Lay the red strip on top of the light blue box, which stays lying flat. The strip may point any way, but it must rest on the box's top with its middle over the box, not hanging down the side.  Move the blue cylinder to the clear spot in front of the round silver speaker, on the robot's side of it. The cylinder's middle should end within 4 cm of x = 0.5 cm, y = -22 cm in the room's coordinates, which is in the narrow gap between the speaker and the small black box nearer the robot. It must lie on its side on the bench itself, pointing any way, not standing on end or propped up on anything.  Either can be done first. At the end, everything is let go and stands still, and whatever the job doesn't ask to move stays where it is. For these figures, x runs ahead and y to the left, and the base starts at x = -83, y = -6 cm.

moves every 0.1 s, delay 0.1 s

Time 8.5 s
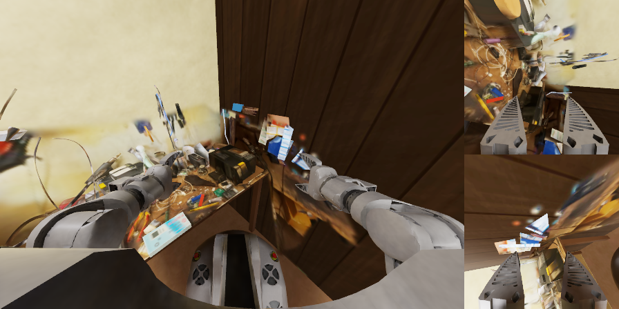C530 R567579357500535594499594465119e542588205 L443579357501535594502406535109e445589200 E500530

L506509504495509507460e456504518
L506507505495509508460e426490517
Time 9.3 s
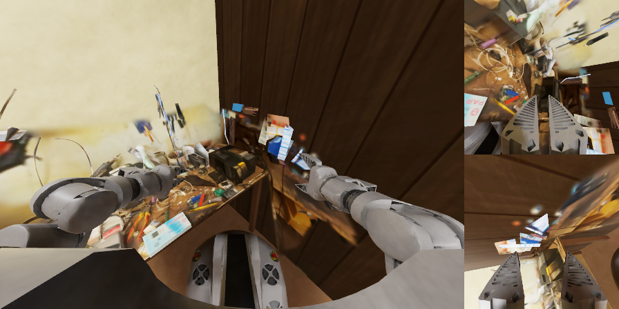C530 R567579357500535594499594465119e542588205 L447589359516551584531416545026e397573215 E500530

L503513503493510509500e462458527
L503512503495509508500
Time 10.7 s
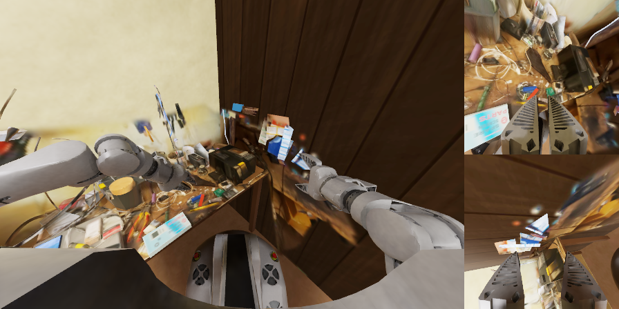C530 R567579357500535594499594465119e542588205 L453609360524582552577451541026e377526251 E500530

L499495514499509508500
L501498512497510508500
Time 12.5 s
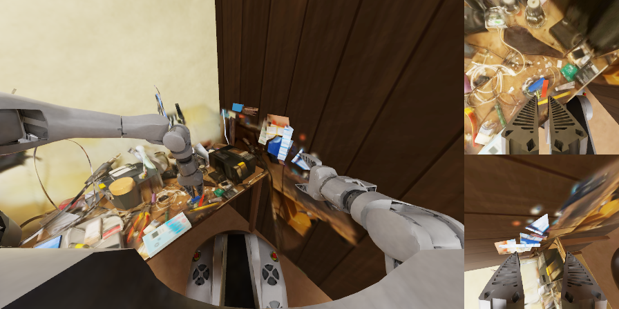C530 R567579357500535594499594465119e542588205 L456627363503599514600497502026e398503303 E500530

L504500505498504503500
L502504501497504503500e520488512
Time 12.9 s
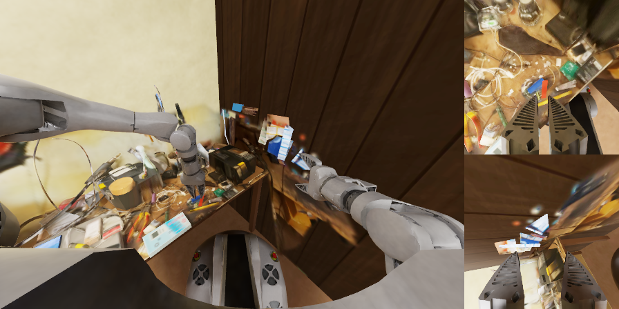C530 R567579357500535594499594465119e542588205 L456629364499600510600501496026e405500308 E500530

L503499504499504502500
L501503501498504502500
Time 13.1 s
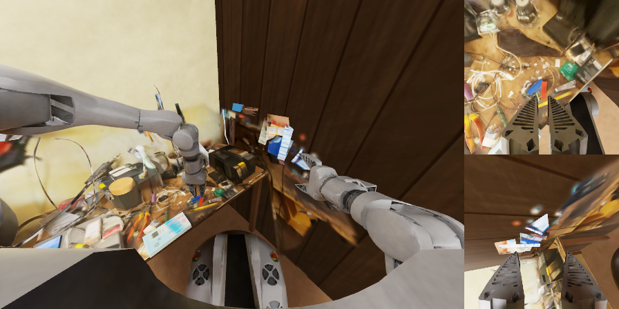C530 R567579357500535594499594465119e542588205 L457629365498600509600503493026e408498310 E500530

L500504501498503503500e522487509
L501505501e522485507
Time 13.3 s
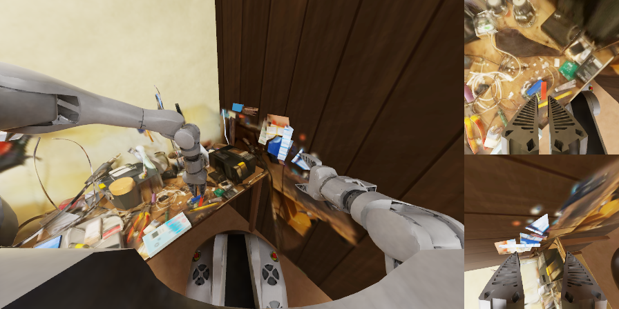C530 R567579357500535594499594465119e542588205 L456630364497600507600504491026e411497312 E500530

L504498507
L503500504
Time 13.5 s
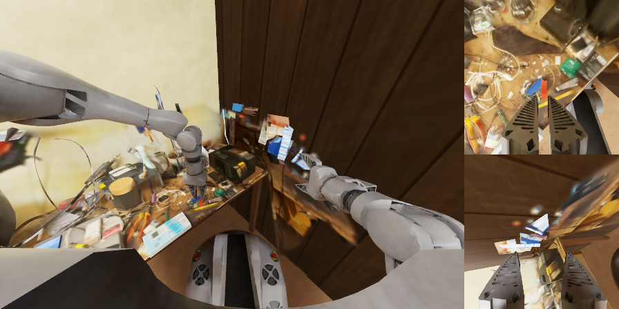C530 R567579357500535594499594465119e542588205 L457631364495600507599505490026e415495313 E500530

L501503503
L500504502e510493503
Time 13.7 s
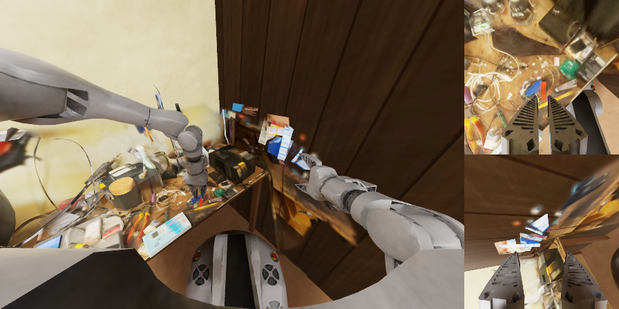C530 R567579357500535594499594465119e542588205 L457631365496600507599505490026e416494313 E500530

L500503501e511491502
L502496505
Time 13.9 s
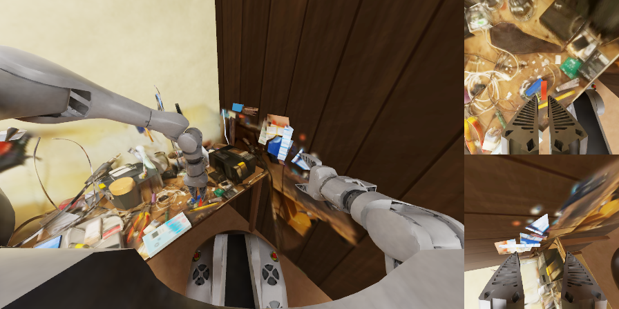C530 R567579357500535594499594465119e542588205 L457633364495600507599505490026e417494314 E500530

L501497504
L500499502
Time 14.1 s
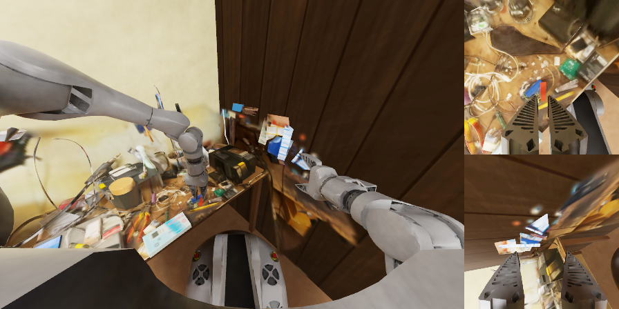C530 R567579357500535594499594465119e542588205 L457633365495600507599505490026e418493314 E500530

hold
hold
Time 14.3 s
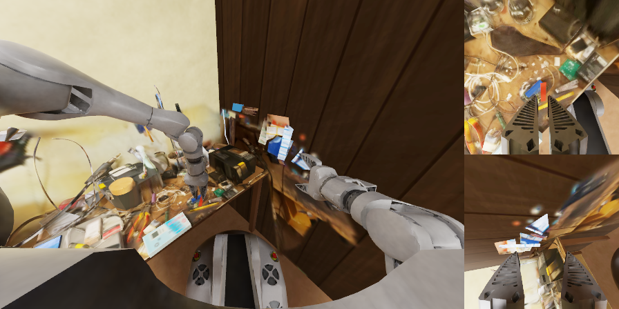C530 R567579357500535594499594465119e542588205 L457633365495600507599505490026e419493314 E500530

L501504503
L502510506
L502512505
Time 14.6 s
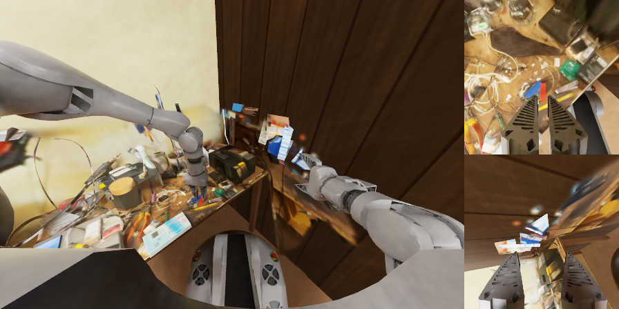C530 R567579357500535594499594465119e542588205 L458634366496600507599505490026e419493315 E500530

L502513505500501500500
L501514505
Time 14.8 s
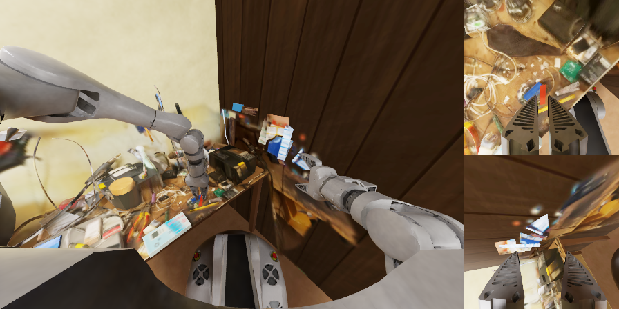C530 R567579357500535594499594465119e542588205 L458636367496600507599505490026e420495316 E500530

L500510501
L500508500
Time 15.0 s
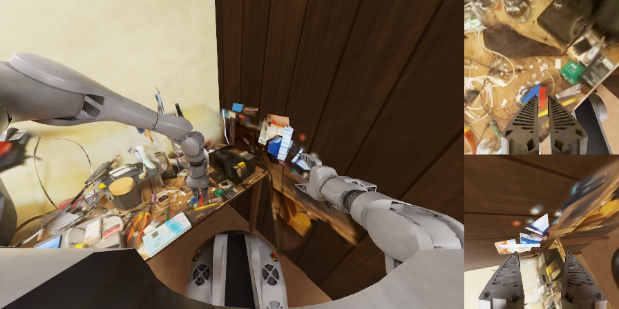C530 R567579357500535594499594465119e542588205 L458638367496600507599505490026e421497317 E500530

L500508502
L500506502501501500495
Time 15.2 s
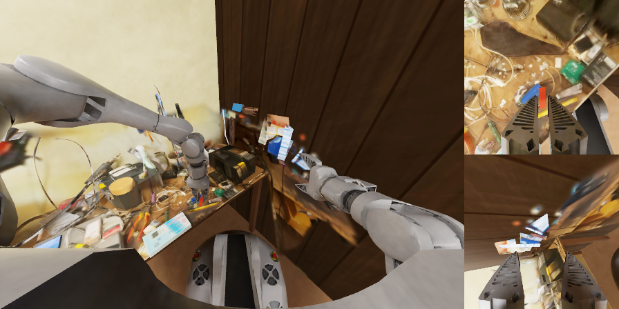C530 R567579357500535594499594465119e542588205 L458640367496600507599505490026e421497317 E500530

L500502501501501500495
L500500500500500500492e503497501
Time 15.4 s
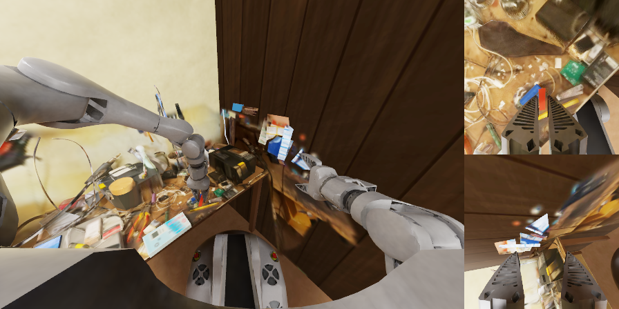C530 R567579357500535594499594465119e542588205 L458641368496600507599505489023e422498317 E500530

L499500501500500500492e504497501
L500499502500500500492
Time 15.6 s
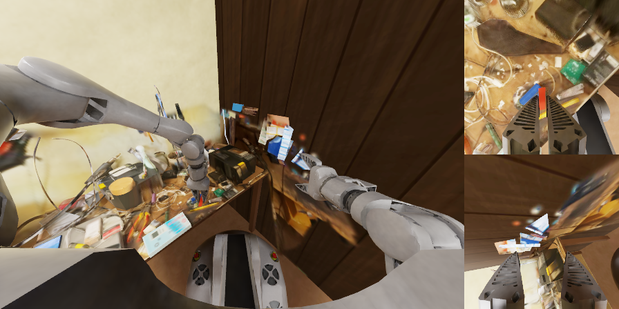C530 R567579357500535594499594465119e542588205 L458641367496600507599505489018e422498317 E500530

L500499502500500500494
L500499501500500500494
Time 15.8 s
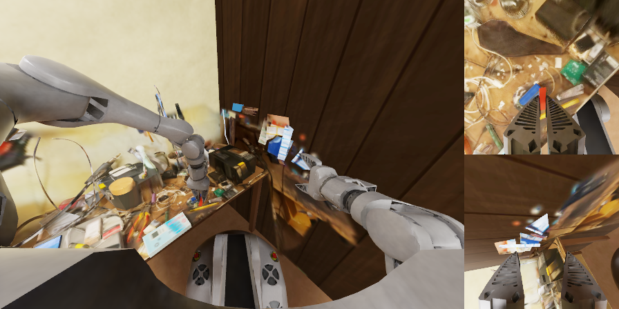C530 R567579357500535594499594465119e542588205 L458641368496600507599505489014e423498317 E500530

L500499499500500500495
L500499499500500500506
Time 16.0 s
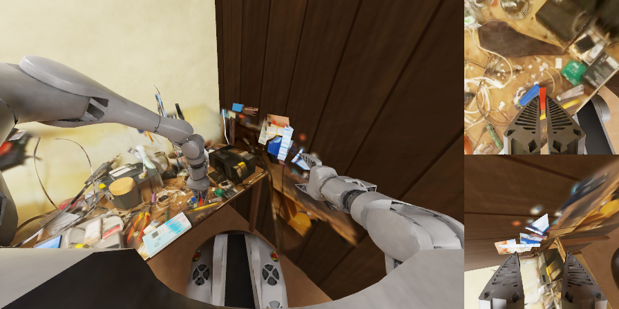C530 R567579357500535594499594465119e542588205 L458641368496600507599505489014e423498317 E500530

L500492500500502500500
L499485500500504500500
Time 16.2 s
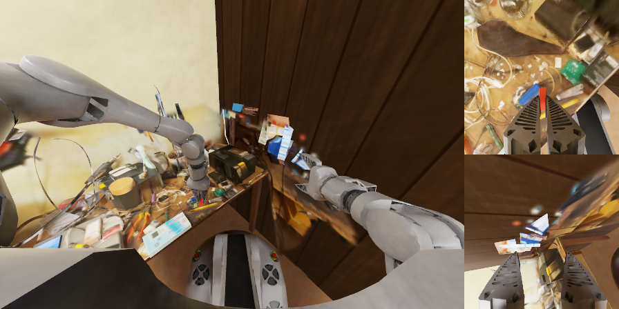C530 R567579357500535594499594465119e542588205 L458641367496600507599505488014e423497317 E500530

L498478498501509500500
L496474497501514500500
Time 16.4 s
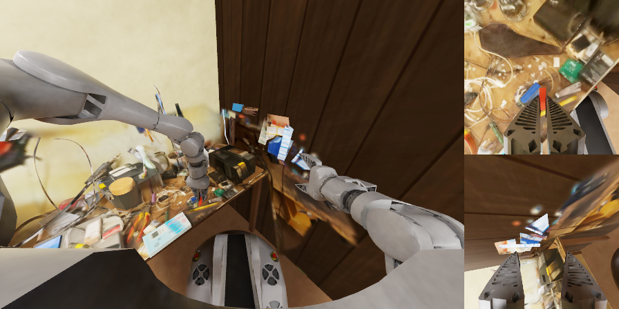C530 R567579357500535594499594465119e542588205 L458638367496600507599505484014e422495316 E500530

L495476495500514500500
L494481494500512500500
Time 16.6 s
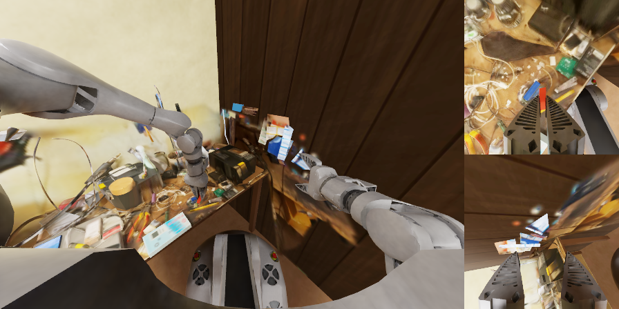C530 R567579357500535594499594465119e542588205 L457633366497600508597505474014e420492315 E500530

L497489497501506500500
L499495500
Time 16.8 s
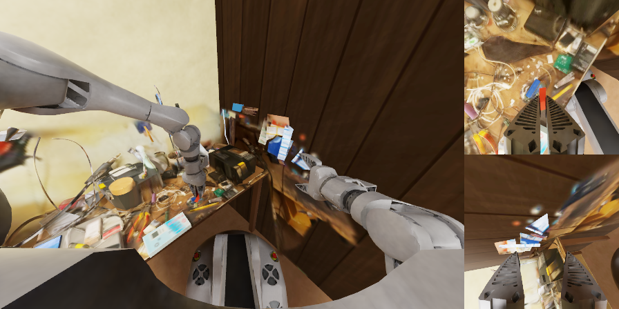C530 R567579357500535594499594465119e542588205 L456630364498600508595505468014e419490313 E500530

L499498502
L498499502
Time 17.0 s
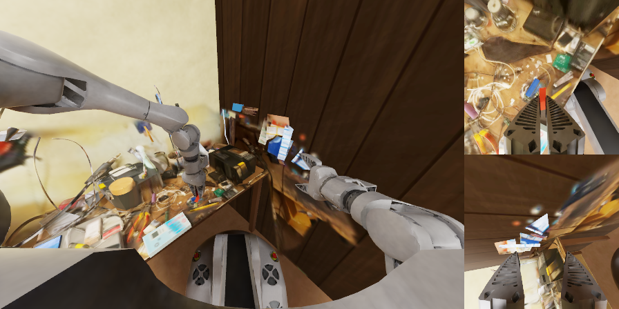C530 R567579357500535594499594465119e542588205 L457630364498600508594504467014e418490313 E500530

L498499502
L498498503
L498498503
L498499503
L498499503
L498499503
L498499503
L498499502
L499499502
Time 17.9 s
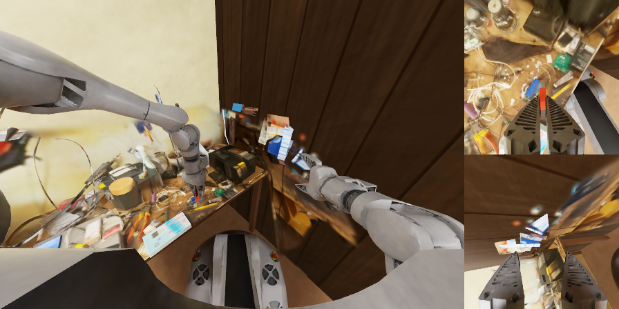C530 R567579357500535594499594465119e542588205 L456630364498600508594504467014e418490313 E500530

hold
hold
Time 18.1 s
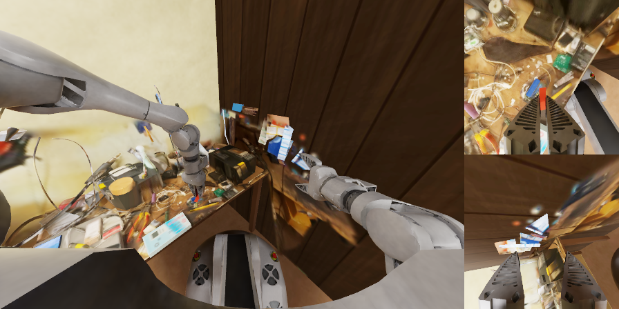C530 R567579357500535594499594465119e542588205 L456630364498600508594505467014e418490312 E500530

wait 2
L481500482497503502500e489496493
L447501435490510503500e464491475
L433501393484514502500e445491458
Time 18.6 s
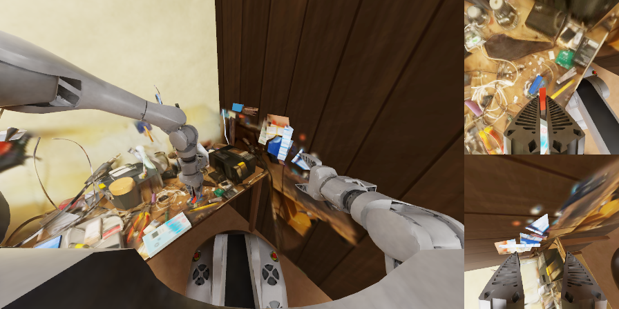C530 R567579357500535594499594465119e542588205 L449630358496600505593506463014e414489310 E500530

L456497407486511499500e454495461
L487495456494505498500e478498479
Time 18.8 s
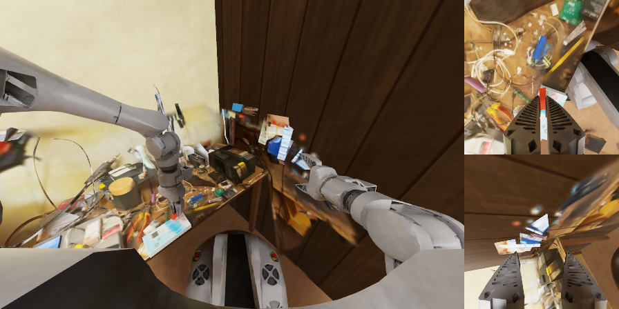C530 R567579357500535594499594465119e542588205 L436631337494600494588503453014e405487303 E500530

L499497489
hold
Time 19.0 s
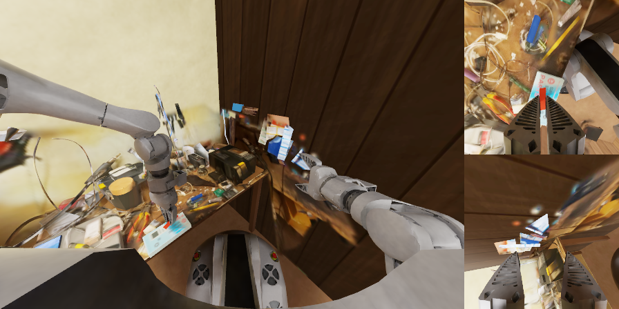C530 R567579357500535594499594465119e542588205 L435630330495599491587500451014e401487299 E500530

hold
hold
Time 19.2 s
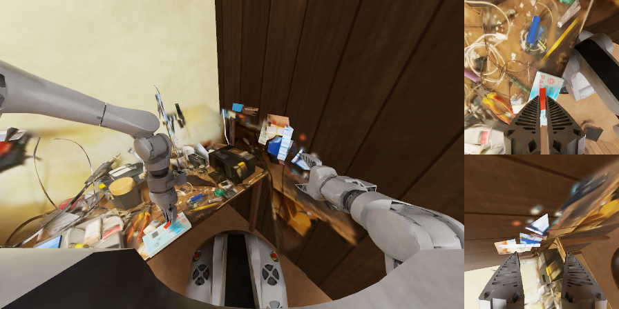C530 R567579357500535594499594465119e542588205 L435630330495599491587500451014e401487299 E500530

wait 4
L499505498
L498509497
L499509496
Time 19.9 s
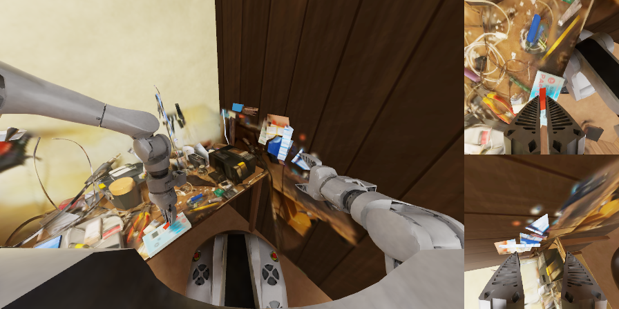C530 R567579357500535594499594465119e542588205 L434631330494599492587501451014e400487299 E500530

L501509497
L501510498
